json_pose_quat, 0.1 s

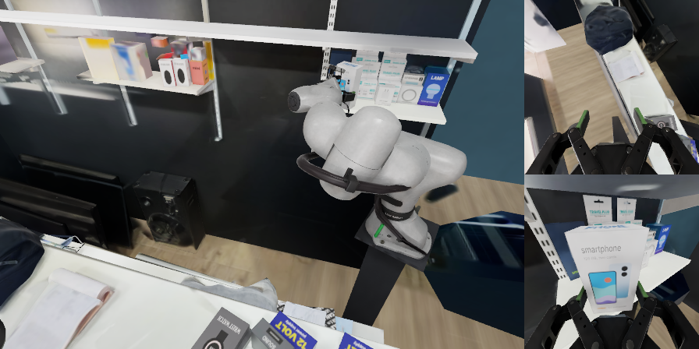R 364 -774 334, -14 -97 -17, -99 14 0, 91. L 354 533 394, 51 -2 -86, 1 -100 2, 91. Camera -55 363 814, 47 -62 -63, -80 -60 0
{"right": {"position": [0.364, -0.774, 0.334], "rotation": [0.486, 0.500, -0.579, 0.422], "gripper": 0.091}, "left": {"position": [0.354, 0.533, 0.394], "rotation": [0.010, 0.964, 0.007, 0.266], "gripper": 0.091}}

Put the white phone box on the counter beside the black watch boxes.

{"right": {"position": [0.364, -0.784, 0.335], "rotation": [0.488, 0.502, -0.579, 0.419]}}
